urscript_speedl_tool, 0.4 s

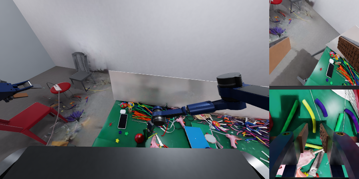R 153 802 322, 0 100 0, 79 0 61, 21. L -522 311 326, 0 64 77, 85 -41 33, 75. Base. Camera 822, 1 67 74, 100 -1 0

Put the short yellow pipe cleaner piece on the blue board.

speedl(in_tool([0.001, 0.001, 0.007, -0.01, 0.01, 0.00]), a=5) # right
rq_move(255) # right
speedl(in_tool([0.000, 0.000, 0.000, 0.00, 0.00, 0.00]), a=5) # left
rq_move(0) # left
set_base([0.000, 0.000, 0.000])
